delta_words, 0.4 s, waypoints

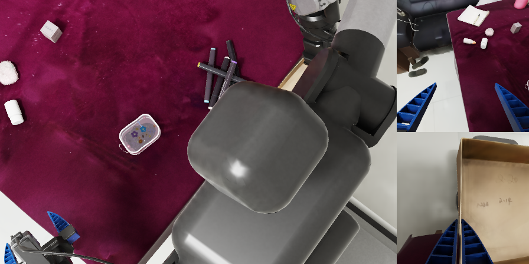R 342 1530 401, 30 83 -47, -63 -19 -75, 6. L -352 1254 -23, -51 60 61, 78 3 62, 102. Camera 1492, 0 99 15, 100 0 0

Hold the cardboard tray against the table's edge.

R left 5 away 3 tipaway 0 close 6
